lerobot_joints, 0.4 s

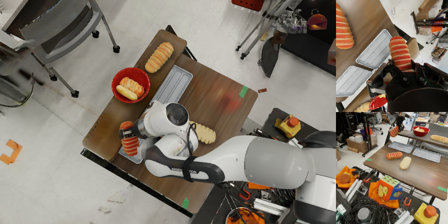R joints 25 44 -11 -90 39 160 23, 782 226 181, 44 27 -86, 50 72 48, 56. Camera 524 336 1204, 17 -25 -95, -82 -57 0
{"j1.pos": 25.1, "j2.pos": 44.1, "j3.pos": -10.6, "j4.pos": -89.7, "j5.pos": 39.3, "j6.pos": 159.8, "j7.pos": 22.9, "grip.pos": 64}

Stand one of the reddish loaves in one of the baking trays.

{"j1.pos": 21.5, "j2.pos": 38.8, "j3.pos": -1.9, "j4.pos": -103.3, "j5.pos": 37.6, "j6.pos": 175.5, "j7.pos": -0.1, "grip.pos": 20}
